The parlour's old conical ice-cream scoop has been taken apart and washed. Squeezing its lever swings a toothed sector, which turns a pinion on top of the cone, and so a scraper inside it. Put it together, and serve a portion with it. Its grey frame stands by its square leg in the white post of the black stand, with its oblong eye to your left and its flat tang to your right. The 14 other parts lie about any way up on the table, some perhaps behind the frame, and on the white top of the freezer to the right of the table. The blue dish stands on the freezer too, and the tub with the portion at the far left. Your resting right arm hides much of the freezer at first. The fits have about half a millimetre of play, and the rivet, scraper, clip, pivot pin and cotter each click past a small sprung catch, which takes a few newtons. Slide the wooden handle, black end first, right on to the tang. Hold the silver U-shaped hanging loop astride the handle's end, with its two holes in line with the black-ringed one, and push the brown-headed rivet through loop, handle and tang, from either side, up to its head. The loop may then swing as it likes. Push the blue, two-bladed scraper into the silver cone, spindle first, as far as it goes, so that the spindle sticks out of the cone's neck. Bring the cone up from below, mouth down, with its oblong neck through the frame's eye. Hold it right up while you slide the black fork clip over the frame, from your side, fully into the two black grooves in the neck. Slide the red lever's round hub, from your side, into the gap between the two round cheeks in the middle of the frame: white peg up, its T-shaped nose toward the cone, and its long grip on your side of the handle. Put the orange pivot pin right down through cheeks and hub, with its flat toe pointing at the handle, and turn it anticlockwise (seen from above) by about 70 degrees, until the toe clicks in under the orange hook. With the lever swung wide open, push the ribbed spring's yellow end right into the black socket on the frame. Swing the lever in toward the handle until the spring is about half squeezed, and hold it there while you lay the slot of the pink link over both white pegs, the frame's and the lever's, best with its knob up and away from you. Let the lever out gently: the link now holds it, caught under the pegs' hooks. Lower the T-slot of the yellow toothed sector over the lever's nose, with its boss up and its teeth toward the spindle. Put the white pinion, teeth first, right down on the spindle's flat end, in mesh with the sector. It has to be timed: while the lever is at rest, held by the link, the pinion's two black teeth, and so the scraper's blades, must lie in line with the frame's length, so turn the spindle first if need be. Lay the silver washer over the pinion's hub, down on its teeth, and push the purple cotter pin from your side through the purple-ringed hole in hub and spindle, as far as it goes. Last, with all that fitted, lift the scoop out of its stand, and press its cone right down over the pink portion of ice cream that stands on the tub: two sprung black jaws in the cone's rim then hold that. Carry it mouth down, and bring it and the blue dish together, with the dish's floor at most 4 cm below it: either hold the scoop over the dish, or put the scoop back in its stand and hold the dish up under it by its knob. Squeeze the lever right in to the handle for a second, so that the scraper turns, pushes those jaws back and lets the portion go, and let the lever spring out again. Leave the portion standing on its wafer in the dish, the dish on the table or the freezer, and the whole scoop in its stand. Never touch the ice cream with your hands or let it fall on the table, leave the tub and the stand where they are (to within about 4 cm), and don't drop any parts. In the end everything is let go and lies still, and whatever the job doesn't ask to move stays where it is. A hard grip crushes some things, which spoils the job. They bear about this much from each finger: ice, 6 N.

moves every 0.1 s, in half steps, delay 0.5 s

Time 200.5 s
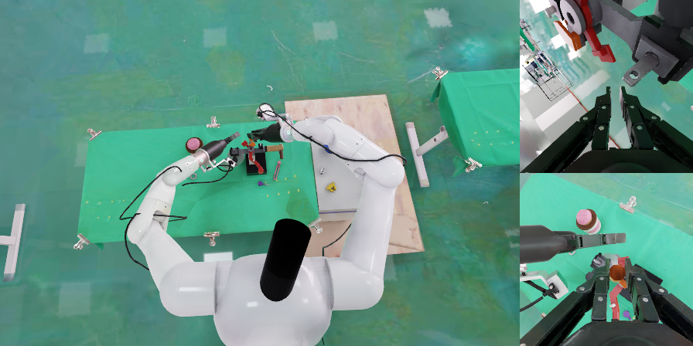C572 R488767381444576534575528561020e585686311 L474796394552554566433574492012e408727276

R498522494510490492490
R499514496505494496490
R501514496507492495490
R501516497508490493490
R502520495509488490490
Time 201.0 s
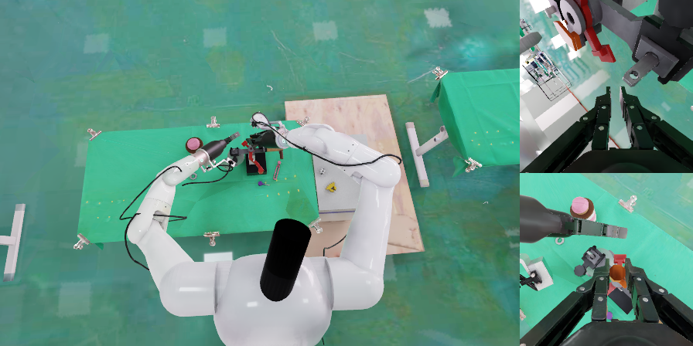C572 R487775378447577536568513572020e584689311 L474796394552554566433574492012e408727276

R501518497512490492490
R499512496507494495490
R501508496
R504504499
R503504497
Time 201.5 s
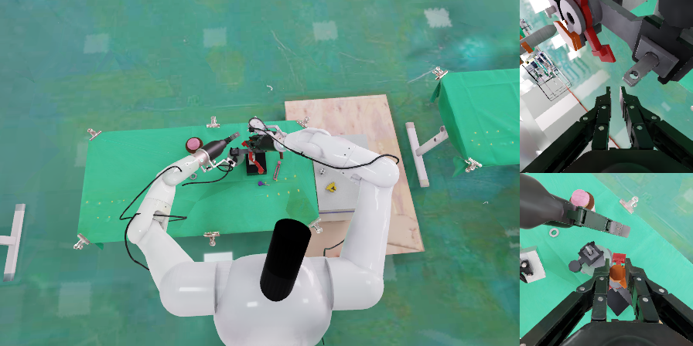C572 R487778378449577538563503578020e584690311 L474796394552554566433574492012e408727276

R503504497
R504504499
R502502499
R502502499
hold
R502506499
R502510499501502502490
R502510499
R501508497
R498504501
R497504499
